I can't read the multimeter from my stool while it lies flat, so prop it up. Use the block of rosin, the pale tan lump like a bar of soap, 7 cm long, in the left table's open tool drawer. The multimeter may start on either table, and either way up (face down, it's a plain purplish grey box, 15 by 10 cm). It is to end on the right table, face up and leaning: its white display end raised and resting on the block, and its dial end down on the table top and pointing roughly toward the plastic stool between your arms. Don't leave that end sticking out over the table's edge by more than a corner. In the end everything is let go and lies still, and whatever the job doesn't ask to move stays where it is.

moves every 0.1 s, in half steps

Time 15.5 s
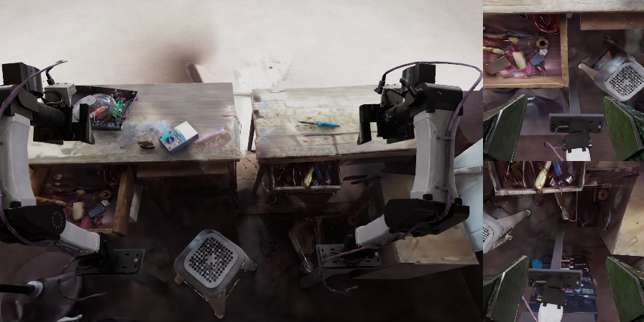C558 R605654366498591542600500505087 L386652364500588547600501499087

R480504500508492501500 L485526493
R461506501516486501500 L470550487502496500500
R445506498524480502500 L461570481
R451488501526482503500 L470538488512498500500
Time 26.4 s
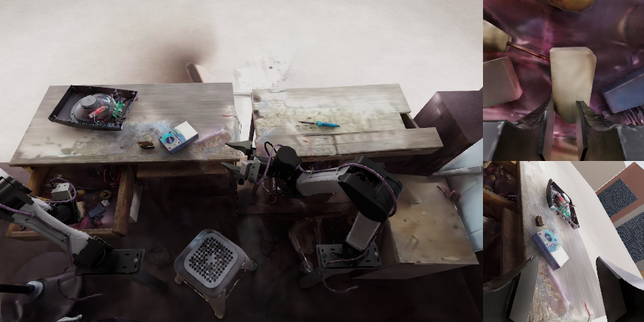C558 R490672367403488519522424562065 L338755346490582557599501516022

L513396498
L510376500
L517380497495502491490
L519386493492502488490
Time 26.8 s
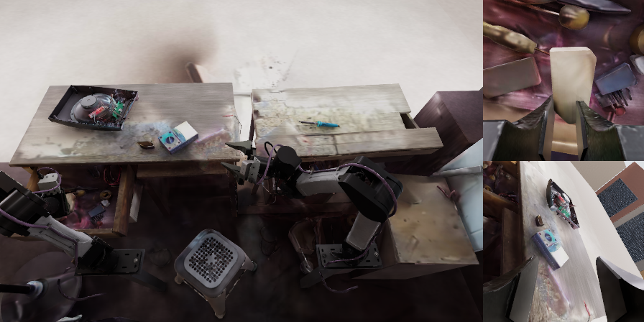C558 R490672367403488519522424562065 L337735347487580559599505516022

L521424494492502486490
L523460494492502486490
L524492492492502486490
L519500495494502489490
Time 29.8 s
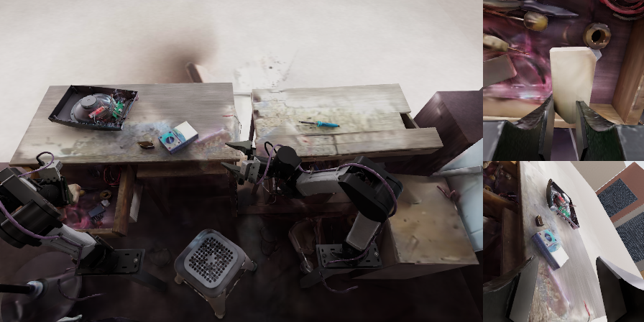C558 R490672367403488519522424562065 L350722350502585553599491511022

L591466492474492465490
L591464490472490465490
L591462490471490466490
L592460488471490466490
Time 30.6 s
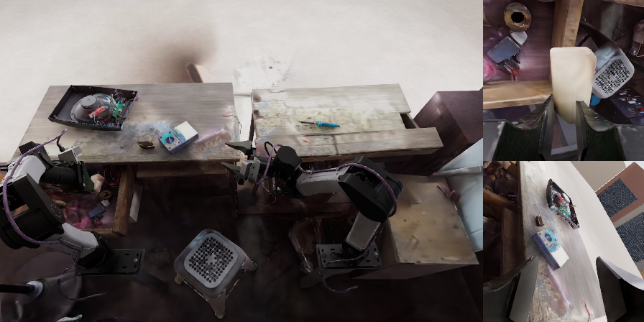C558 R490672367403488519522424562065 L375710354527589536593466514022

L599458491472492463490
L599456491471492460490
L601456494471492460490
L601458494469492458490
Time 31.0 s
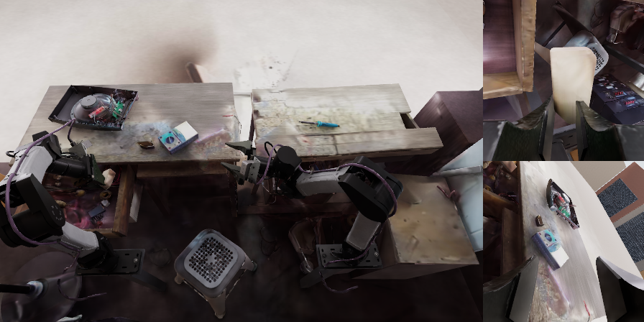C558 R490672367403488519522424562065 L387702356539587529588455516022

L601460492467492458490
L601460492465492457490
L601458494465492459490
L600456495467492460490
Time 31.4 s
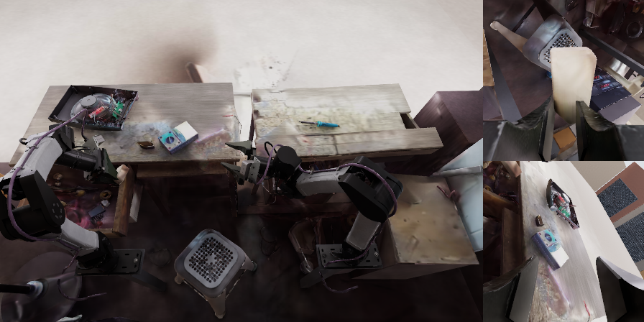C558 R490672367403488519522424562065 L401696357553582521580444520022

L598454495467492460490
L598454495465492459490
L596454497465492459490
L598452497463494459490
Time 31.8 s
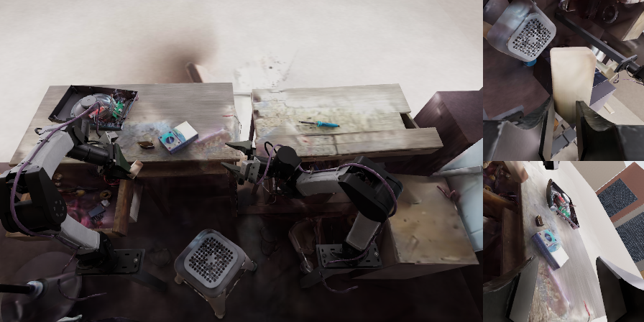C558 R490672367403488519522424562065 L414690359565575513571434525022

L596450499463494459490
L595450501465494459490
L595450501463492459490
L595448503463494459490
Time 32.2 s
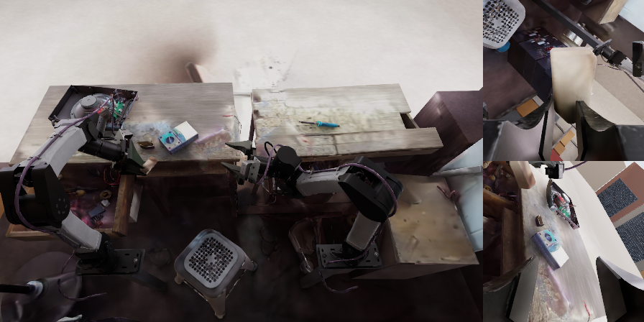C558 R490672367403488519522424562065 L428684359576565505560427533022

L592448508464494461490
L591448514468494462490
L590448518470494462490
L590448520471494460490
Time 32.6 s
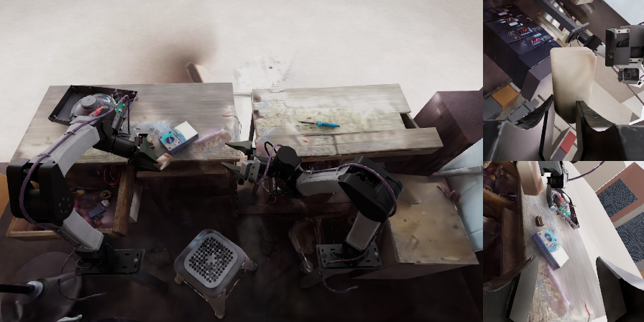C558 R490672367403488519522424562065 L441677360585553498549423542022

L589448524471494460490
L589448526471494460490
L583452525472496463490
L562466519475496469490
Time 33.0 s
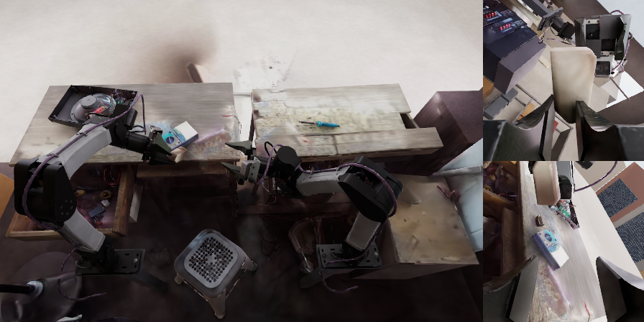C558 R490672367403488519522424562065 L454670362592539495536421549022

L552474515476498473490
L544480514478498478490
L543480510481500478490
L537482507483502481490
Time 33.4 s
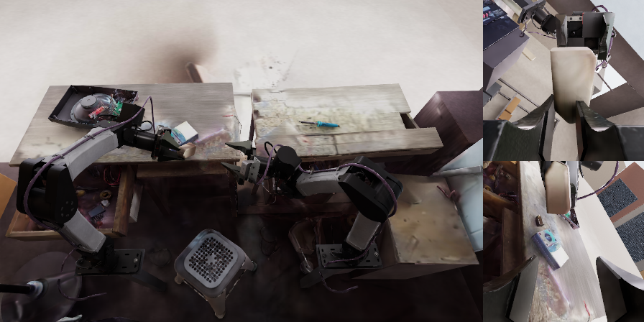C558 R490672367403488519522424562065 L460667364595530494528422556022

L530484505487502483490
L526484505489502484490
L522490502490502486490
L520492502490502486490
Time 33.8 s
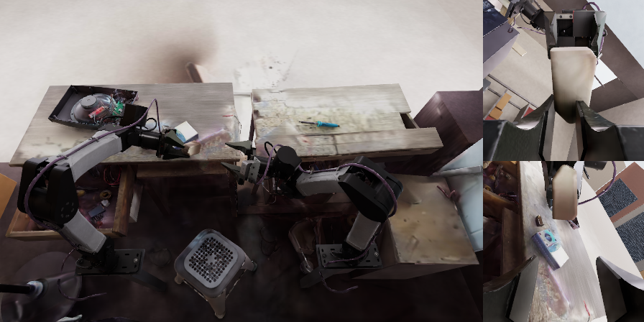C558 R490672367403488519522424562065 L464665365596526493524423559022

L520488500492502488490
L518488499494504489490
L514490499495504491490
L509494495497504491490
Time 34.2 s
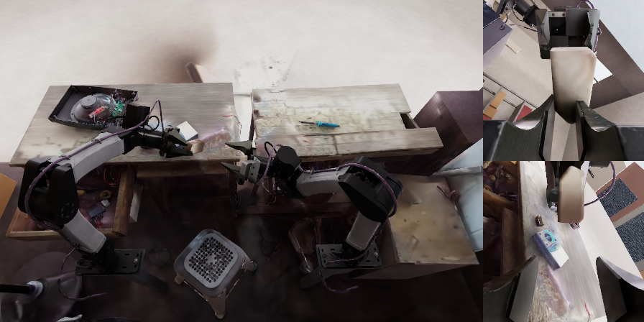C558 R490672367403488519522424562065 L466663366597522493521423561022

L505500495497504493490
L503504494497504495490
L503504492497504495490
L503504492497504495490
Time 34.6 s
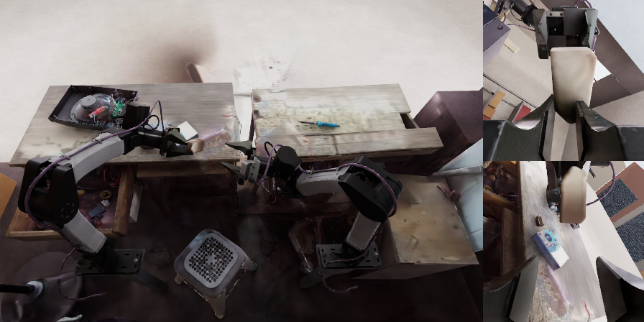C558 R490672367403488519522424562065 L466663367598521494520423561022

L503504492497504495490
L501504492499504496490
L501504492
L502504490498504498490
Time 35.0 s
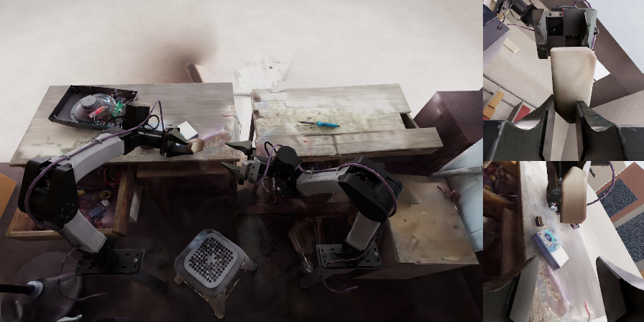C558 R490672367403488519521424562065 L466663367598521494520423561022

L502504490498504498490
L501504492496504497490
L502504490496504497490
L502504490496504497490
L501504492496504497490
L501504492498504498490
L502504490498504498490
L502504490496504497490
L501504492496504497490
L502504490496504497490
L502504490496504497490
L502504490496504497490
L501504492
L502504490498504498490
L501504492
L501504492
R472498507500500500494 L501506492
R442494516500498502494 L501506494
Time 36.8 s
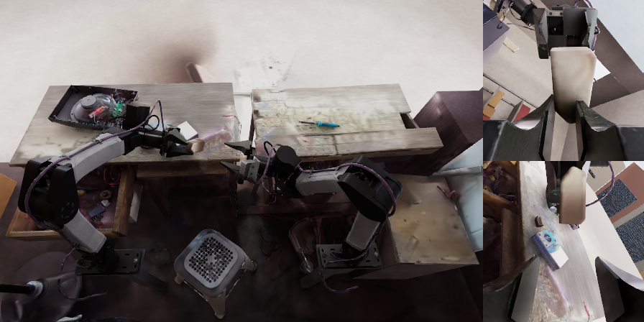C558 R488671368403487519522424561061 L466663366598520493520424561022

R438494515 L501504494
R438500515498500500495 L501504494
R446506517496502497495 L501504494
R450506520496504497500 L501504494
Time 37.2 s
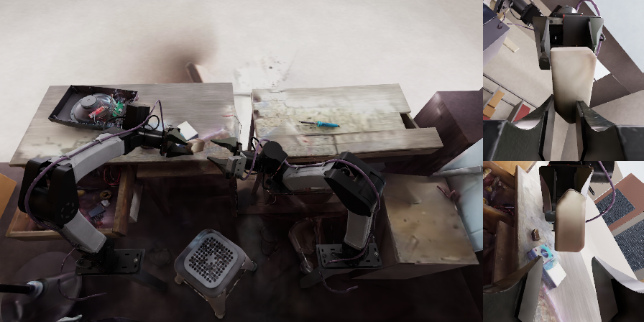C558 R478669370402484515521423561055 L466663366598521493520424561022

R456510517495506495500 L501504494
R465512514493506495500 L501504494
R469512515495508495500 L501504496
R479514515495508495500
